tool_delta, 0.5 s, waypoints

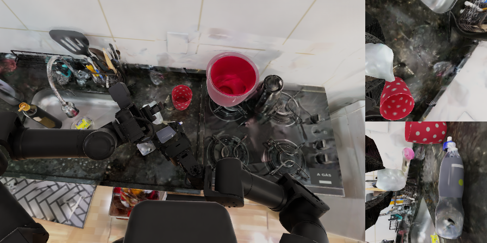R -47 735 236, -48 46 75, -83 5 -55, 56. L -90 758 317, 12 82 55, 86 -37 36, 56. Camera 1036, 4 94 33, 100 -4 0

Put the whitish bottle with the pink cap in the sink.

R539462485459497570476 L512472535467473490459
